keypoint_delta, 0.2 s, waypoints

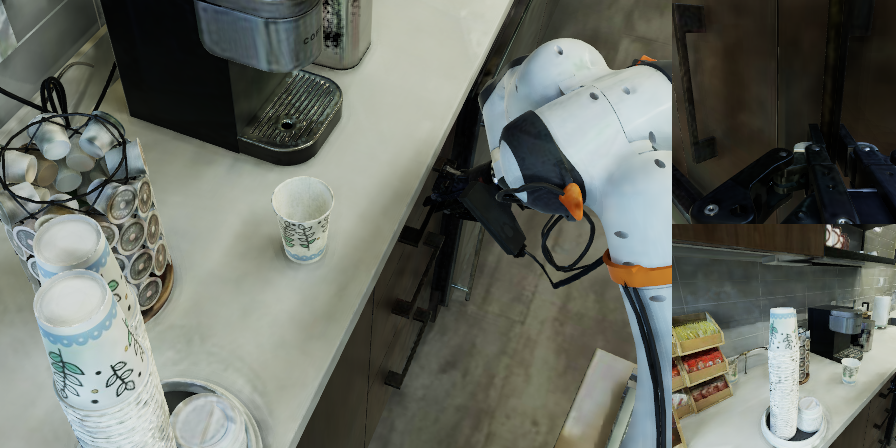R 175 1117 981, -65 71 28, -65 -70 28, 15. Camera 996, 0 77 64, 100 0 0

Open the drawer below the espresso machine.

R551497478490490503508510495
